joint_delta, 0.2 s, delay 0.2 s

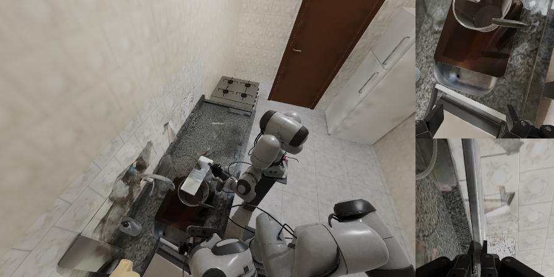R joints 69 23 -4 -146 -93 91 86, 411 -69 163, 93 -37 2, -6 -12 99, 10. L joints 22 -51 11 -160 -14 118 110, 313 413 313, 30 -25 -92, -93 -28 -23, 80. Camera 232 484 1150, 21 -60 -77, -94 -34 1

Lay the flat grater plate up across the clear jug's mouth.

R506511510538482509462491 L500500500500500500500501
